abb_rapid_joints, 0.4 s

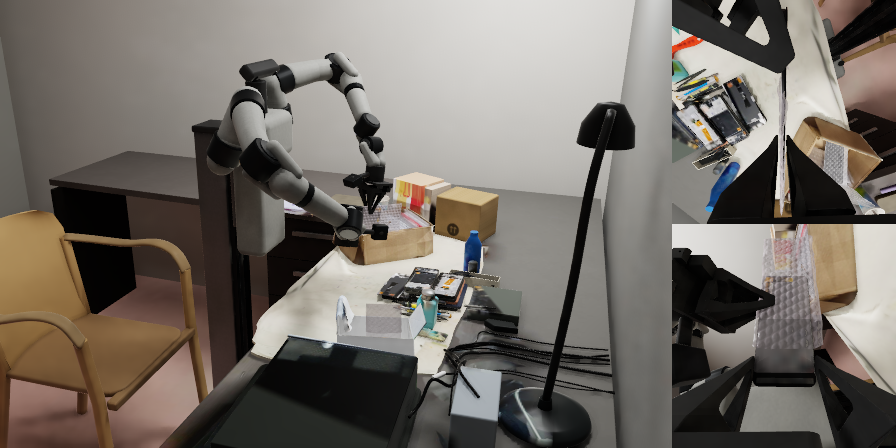R joints -62 48 -89 -96 115 49 -45, 260 14 212, -31 94 -11, -7 -14 -99, 72. L joints -96 58 -101 -123 17 19 -53, 297 97 222, -7 -16 -98, -89 46 -1, 9. Camera 832 -1654 846, -32 88 -34, 94 34 0
T_ROB_R: MoveAbsJ [-61.8,48.1,-88.9,-96.2,115.3,48.8,-45.3], vmax, fine, tool0;
T_ROB_R: g_MoveTo 72.1;
T_ROB_L: MoveAbsJ [-96.3,58.1,-101.4,-123.5,16.7,18.9,-53.3], vmax, fine, tool0;
T_ROB_L: g_MoveTo 9.4;

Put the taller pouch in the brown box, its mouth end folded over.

T_ROB_R: MoveAbsJ [-61.8,48.0,-89.0,-96.1,115.9,49.1,-45.0], vmax, fine, tool0;
T_ROB_R: g_MoveTo 88.4;
T_ROB_L: MoveAbsJ [-96.4,57.9,-101.6,-123.6,16.4,19.5,-53.3], vmax, fine, tool0;
T_ROB_L: g_MoveTo 0.0;
